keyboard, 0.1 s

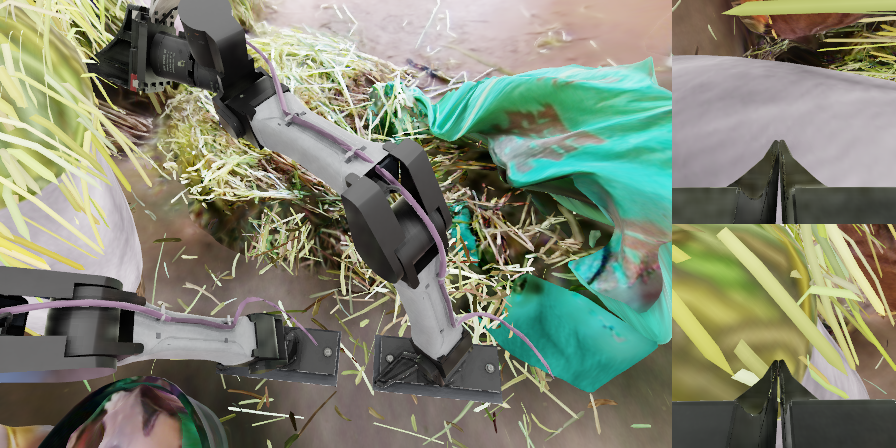R -341 321 415, -95 -21 21, 3 63 78, 0. L -631 476 163, -51 29 81, 15 -90 41, 0. Camera 842, -4 89 45, 100 4 0

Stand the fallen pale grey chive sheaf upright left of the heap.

R> r1 s1
